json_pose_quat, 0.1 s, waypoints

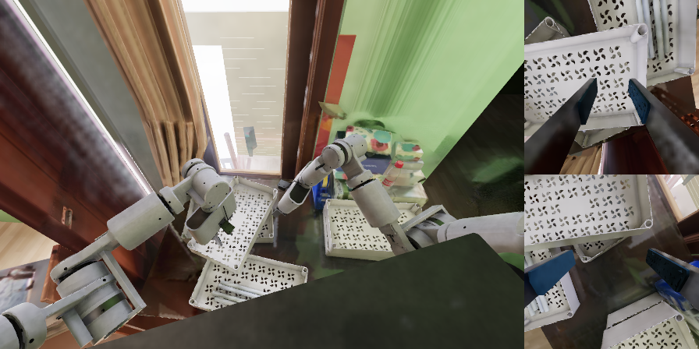R 474 -183 176, 27 26 -93, 69 -73 0, 94. L 413 38 157, -5 -5 -100, -68 74 0, 40. Base. Head -16 52. Camera 59 -16 853, 63 -15 -76, -26 -97 -3
{"right": {"position": [0.474, -0.183, 0.176], "rotation": [0.072, -0.911, -0.363, -0.179], "gripper": 0.094}, "left": {"position": [0.413, 0.038, 0.157], "rotation": [0.033, 0.362, -0.931, 0.014], "gripper": 0.040}, "base": [0.000, 0.000, 0.000], "head": [-0.277, 0.908]}

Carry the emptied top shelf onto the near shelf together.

{"right": {"position": [0.474, -0.183, 0.177], "rotation": [0.073, -0.911, -0.363, -0.180]}, "base": [-0.001, 0.003, 0.019], "head": [-0.277, 0.902]}
